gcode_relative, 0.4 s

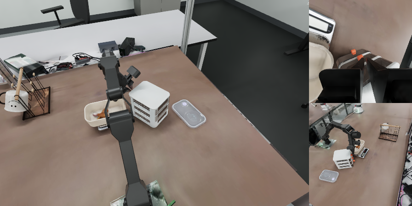R 515 -132 136, 23 -44 -87, 28 -82 49, 5. Camera -120 -1 736, 62 -26 -74, -39 -92 0

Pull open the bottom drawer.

G91 G1 X-8.7 Y15.2 Z0.2 A-0.2 B2.5 C2.3 S4.6
